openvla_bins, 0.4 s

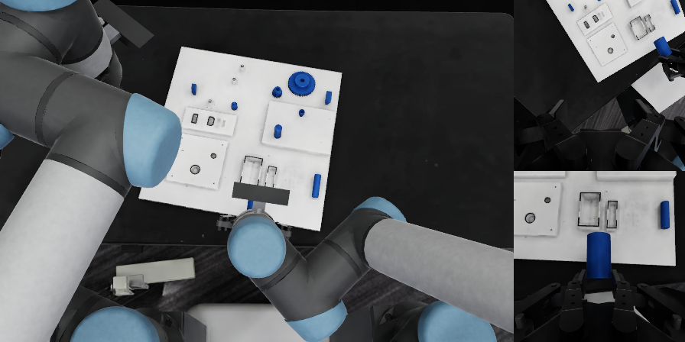R -6 100 917, -2 0 100, 99 15 2, 31. L -210 -84 719, 0 35 94, 75 62 -23, 85. Camera 971, 1 -36 -93

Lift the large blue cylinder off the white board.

101 182 119 126 121 129 0 128 128 128 128 128 128 255
